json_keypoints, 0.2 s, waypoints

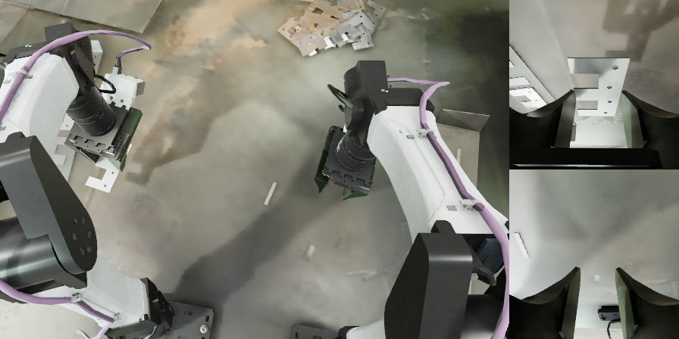R 277 -107 66, 3 3 -100, -16 -99 -4, 37. L 260 315 73, 0 2 -100, -14 -99 -2, 48. Camera 67 4 696, 33 6 -94, 17 -99 0
{"right": {"points": [273.4, -111.4, 186.2, 281.4, -79.2, 67.4, 272.5, -135.7, 65.3]}, "left": {"points": [260.3, 312.4, 192.7, 255.4, 281.6, 71.9, 265.1, 348.9, 73.5]}}

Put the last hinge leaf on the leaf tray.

{"right": {"points": [269.7, -87.7, 196.5, 291.6, -51.9, 80.4, 280.3, -108.7, 75.3]}, "left": {"points": [258.6, 342.7, 198.9, 261.3, 334.4, 78.6, 263.9, 358.8, 79.4]}}
